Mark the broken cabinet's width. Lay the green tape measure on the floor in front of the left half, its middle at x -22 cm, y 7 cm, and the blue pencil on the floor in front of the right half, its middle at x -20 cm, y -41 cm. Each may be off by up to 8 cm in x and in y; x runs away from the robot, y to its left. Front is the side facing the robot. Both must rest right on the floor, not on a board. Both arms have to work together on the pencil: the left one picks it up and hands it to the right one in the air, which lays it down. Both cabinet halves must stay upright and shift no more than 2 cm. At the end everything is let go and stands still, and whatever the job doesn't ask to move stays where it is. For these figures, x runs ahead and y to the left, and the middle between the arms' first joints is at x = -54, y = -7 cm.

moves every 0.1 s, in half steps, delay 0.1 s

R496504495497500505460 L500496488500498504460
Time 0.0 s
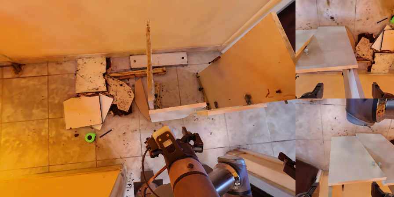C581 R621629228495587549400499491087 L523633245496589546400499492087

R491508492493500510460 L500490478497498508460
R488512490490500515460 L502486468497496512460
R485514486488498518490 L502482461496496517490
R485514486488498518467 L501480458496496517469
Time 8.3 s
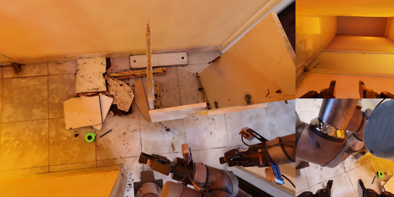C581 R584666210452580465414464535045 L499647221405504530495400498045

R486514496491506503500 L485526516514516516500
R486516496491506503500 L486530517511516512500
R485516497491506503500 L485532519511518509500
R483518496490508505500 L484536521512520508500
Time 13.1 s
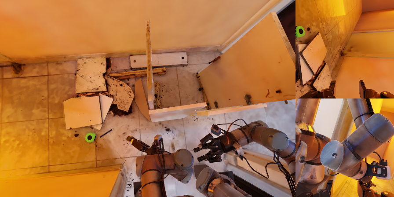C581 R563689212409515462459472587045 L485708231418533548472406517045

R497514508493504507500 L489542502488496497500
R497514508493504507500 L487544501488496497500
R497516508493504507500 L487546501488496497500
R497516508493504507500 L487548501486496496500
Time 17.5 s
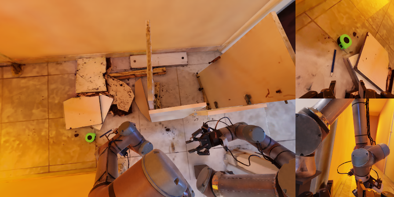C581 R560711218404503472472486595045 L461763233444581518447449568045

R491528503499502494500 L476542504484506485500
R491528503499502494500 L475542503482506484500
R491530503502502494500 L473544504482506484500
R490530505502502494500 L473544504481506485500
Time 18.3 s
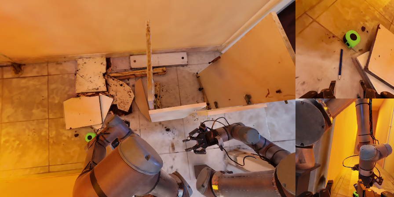C581 R558718219404508473472487595045 L455773233455589507445467577045

R490536505503504495500 L477542506480504487500
R490536505503504495500 L478544505480504487500
R491538506503504495500 L478544505480504487500
R491538506503504495500 L478544505479504489500
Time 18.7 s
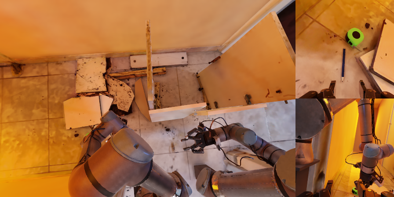C581 R556722219404510475473487595045 L453778234461592500445476580045

R492530505503502495500 L481534504484504492500
R491530506503502495500 L483536504484504492500
R493532507505504496500 L483536504484502495500
R493536507505504496500 L483540504484502495500
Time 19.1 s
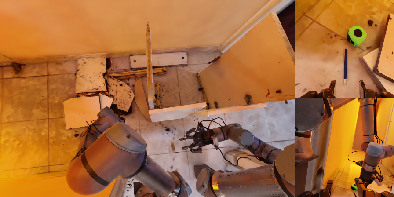C581 R555727220404513476474486596045 L450783235464593494445485582045

R492538509506506494500 L483544504483502494500
R492540509506506494500 L483544504482502495500
R492540509506506494500 L485544505482502495500
R493536507505504496500 L486540503484502495500
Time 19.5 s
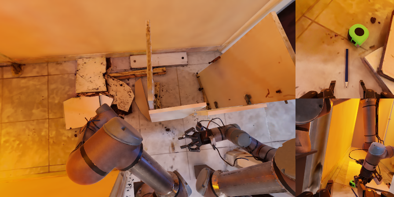C581 R554731221404515478476484596045 L448788235467593488446492584045

R493532507507504497500 L489538502488502497500
R496530507507504497500 L490536501492502497500
R496526507507504497500 L493532500
R496524507507504497500 L494530498
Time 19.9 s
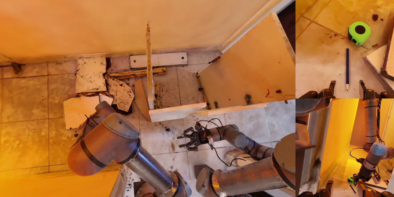C581 R554735221404517480477482596045 L447793235468593483446497584045

R497522508507504497500 L494528498
R497520508506504499500 L494526498497500501500
R498518506504504498500 L494524498
R498516506 L496522500
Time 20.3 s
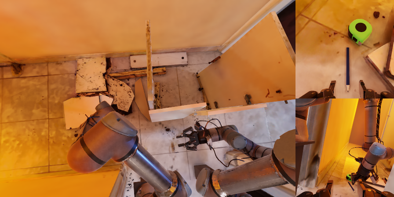C581 R553738222403519482478480596045 L446796235468593482447498585045

R500516504504504498500 L496518500
R500514504 L496516500
R498512503 L497514501
R498510503 L497514501
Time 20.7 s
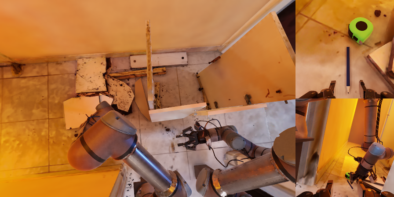C581 R553740223403520484479479596045 L446798235468593481447499585045

R498510503503504499500 L496512500
R498508503 L496512500497500501500
R500508504 L496510500
R500508504 L497510501
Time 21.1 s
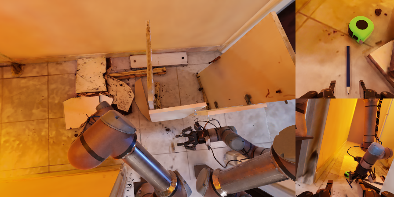C581 R553741223403520485480478596045 L446800235468593481447499585045

R501508503 L498510499
R501506503503502499500 L500508500
R501506503 L498508499
R501506503 L497508501
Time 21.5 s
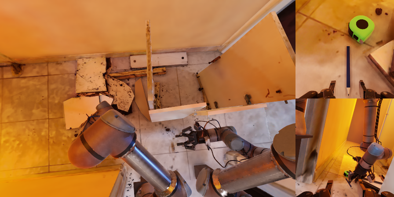C581 R553742223403521486481477596045 L446801235468593480447500585045

R501506503 L497508501
R500506504 L497508501
R500506504503502499500 L497510501
R500506504 L497508501
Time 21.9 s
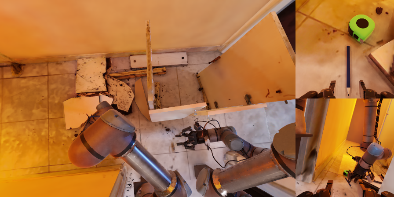C581 R552743223403521486481477595045 L445802235468593480447500585045

R501506503 L497506501
L497504501
hold
hold
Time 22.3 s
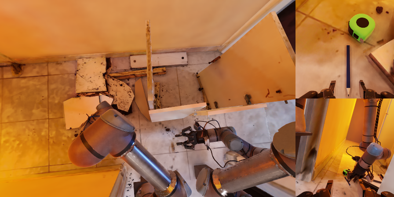C581 R552743224403521487482476595045 L445803235468593480447500585045

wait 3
L495504497
L490510493
L487514491
L484516492
